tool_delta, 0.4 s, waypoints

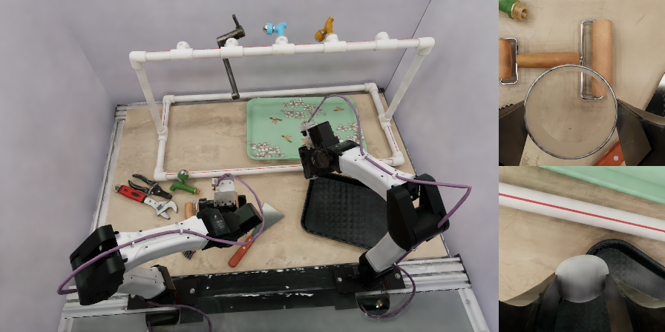R 194 891 509, -14 88 46, 96 0 28, 42. L -98 871 349, -15 65 74, 99 8 13, 80. Camera 971, -2 86 51, 100 2 0

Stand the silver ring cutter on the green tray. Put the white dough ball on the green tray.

R562476526504503492493 L526522517477501511494
